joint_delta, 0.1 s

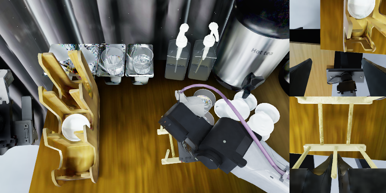R joints 44 82 80 -68 19 39, 229 -98 200, 45 -1 -89, 3 -100 3, 7. L joints 11 84 109 -88 4 10, 265 320 316, 47 1 -88, 0 -100 -2, 87. Camera 50 36 812, 51 -5 -86, -9 -100 0

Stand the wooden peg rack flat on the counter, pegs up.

R539478433574510501493
